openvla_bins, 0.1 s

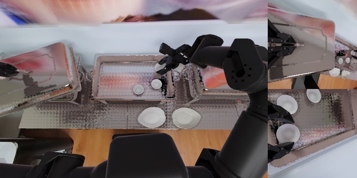R 170 -145 811, -43 18 89, 27 -91 31, 66. L -553 -80 557, 47 14 87, 33 89 -32, 10. Camera 903, -3 -33 -94

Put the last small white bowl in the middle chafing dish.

128 129 133 128 128 128 133 128 128 128 128 128 128 0
